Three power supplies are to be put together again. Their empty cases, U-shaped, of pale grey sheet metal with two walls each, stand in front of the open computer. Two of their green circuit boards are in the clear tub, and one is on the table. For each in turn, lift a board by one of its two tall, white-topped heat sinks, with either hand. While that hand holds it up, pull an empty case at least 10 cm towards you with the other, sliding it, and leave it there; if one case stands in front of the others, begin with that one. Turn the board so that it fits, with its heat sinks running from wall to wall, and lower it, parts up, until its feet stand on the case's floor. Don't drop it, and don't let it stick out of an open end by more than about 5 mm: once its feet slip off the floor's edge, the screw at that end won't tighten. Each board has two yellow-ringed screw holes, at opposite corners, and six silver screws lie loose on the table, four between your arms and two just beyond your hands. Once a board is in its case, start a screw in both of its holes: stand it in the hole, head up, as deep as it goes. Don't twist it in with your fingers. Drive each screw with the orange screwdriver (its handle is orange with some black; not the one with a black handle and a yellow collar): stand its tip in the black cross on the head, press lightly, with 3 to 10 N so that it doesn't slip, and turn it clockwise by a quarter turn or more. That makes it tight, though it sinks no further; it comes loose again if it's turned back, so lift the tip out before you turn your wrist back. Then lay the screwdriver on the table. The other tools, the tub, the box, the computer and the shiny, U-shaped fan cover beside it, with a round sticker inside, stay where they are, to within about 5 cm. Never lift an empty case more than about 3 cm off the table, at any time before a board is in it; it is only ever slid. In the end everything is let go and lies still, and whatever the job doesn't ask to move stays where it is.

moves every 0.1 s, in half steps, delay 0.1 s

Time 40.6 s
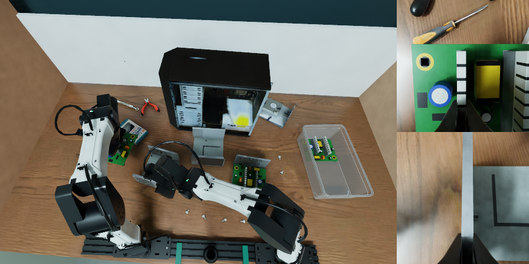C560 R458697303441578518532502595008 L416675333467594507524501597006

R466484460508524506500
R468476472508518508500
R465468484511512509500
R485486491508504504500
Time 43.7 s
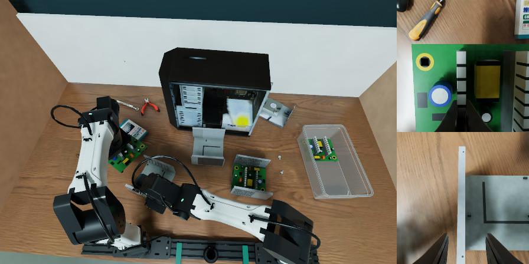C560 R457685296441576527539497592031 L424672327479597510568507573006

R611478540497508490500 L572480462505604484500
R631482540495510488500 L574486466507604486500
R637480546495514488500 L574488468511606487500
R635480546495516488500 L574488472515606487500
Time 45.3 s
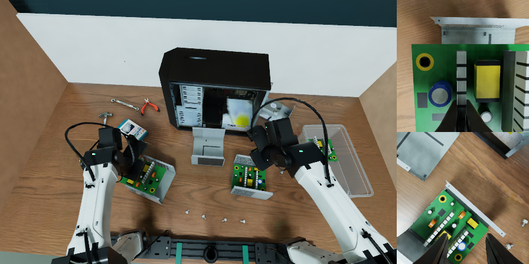C560 R557670327490590541588489546031 L442679314509596526593501464006

R631508554484530503500 L518486503509504487500
R632508556486530505500 L518486503509504487500
R634516556486528507500 L516490503507504490500
R632522556486526509500 L512494501504504492500
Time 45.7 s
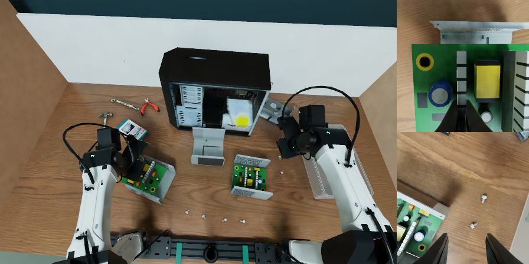C560 R583670333501593536596489526031 L443677314512595529593500464006

R632532558487522511500 L508498502
R632542558489520511500 L504498500
R630552558491518513500 L502500500
R626562557491518513500
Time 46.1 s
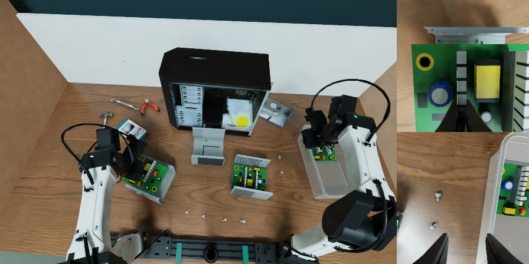C560 R608674341506595529599491509031 L445677314515594530593498462006

R607570550491514515500
R589578545491510515500
R562578538491504515500
R544574537493502514500
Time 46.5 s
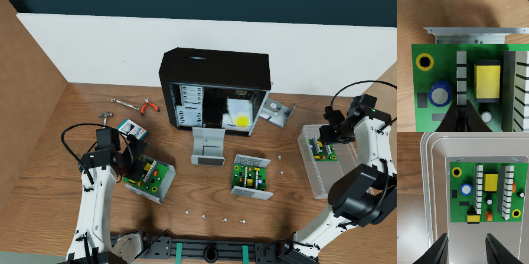C560 R627684346507597523600493500031 L445677314515594530593498462006

R524564531497500514500
R516554525499500512500
R507540520501500512500
R503530520503500510500
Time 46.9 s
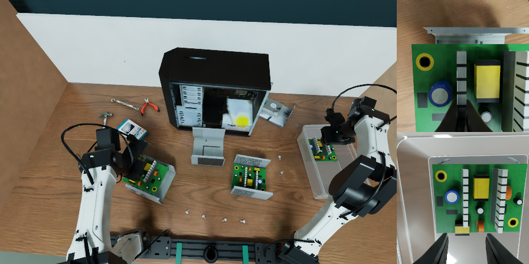C560 R630690347505598520600495499031 L445677314515594530593498462006

R501526520503498510500
R499526520503498510500
R499526518503498510500
R499526518503500510500
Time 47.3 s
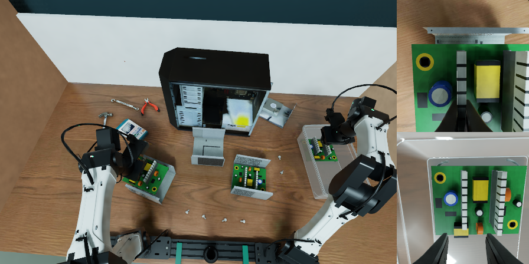C560 R630690348504598521600496500031 L445677314515594530593498462006

R497524512501500510500
R498514508500500506500
R500504506
hold
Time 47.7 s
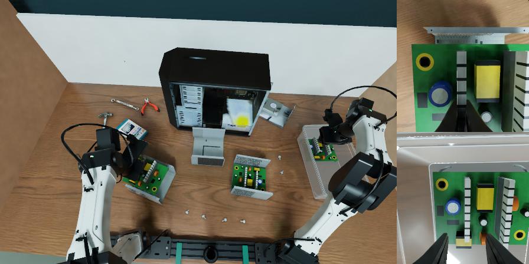C560 R630693350500598522600499500031 L445677314515594530593498462006

hold
hold
hold
L500510506498498504500
L501520510498498508500
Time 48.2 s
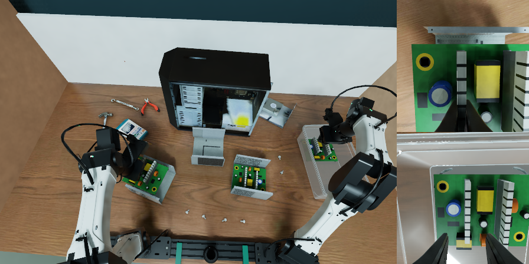C560 R630693350500598522600500500031 L444677314514595530593498463006

L503530512498498508500
L507538510496498504500
L506542504
L504540502
